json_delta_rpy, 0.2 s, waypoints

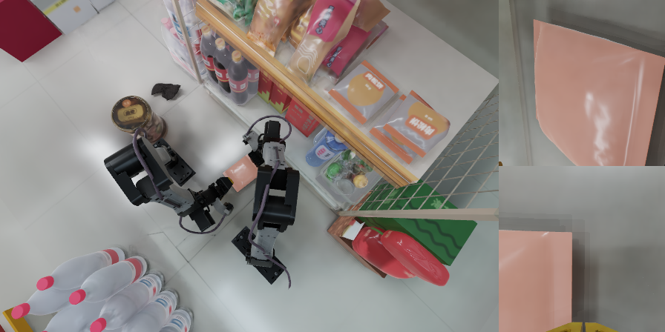R 273 32 76, -10 29 -95, 99 -9 -13, 0. L 92 18 88, 78 -14 -61, -62 1 -79, 62. Camera 83 -112 939, 16 15 -98, 71 -70 1

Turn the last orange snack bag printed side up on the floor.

{"right": {"position": {"x": -12.0, "y": -6.3, "z": -28.6}, "rotation": {"roll": -1.5, "pitch": 1.3, "yaw": -0.9}}, "left": {"position": {"x": 11.3, "y": 16.7, "z": -32.4}, "rotation": {"roll": 3.5, "pitch": -0.5, "yaw": -0.1}}}
